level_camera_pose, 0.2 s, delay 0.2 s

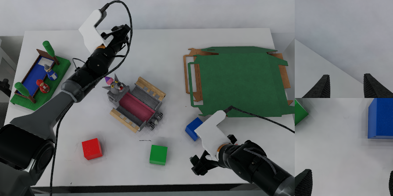R 152 761 175, -24 93 29, 77 0 64, 75. L -94 662 530, 25 42 87, 67 -73 16, 35. Camera 850, -1 91 42, 100 1 0
R538690294476593529577500564075 L477666382525542587567427516035

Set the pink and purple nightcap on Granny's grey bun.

R538690294477593529577500564076 L491659376547550572559421516035
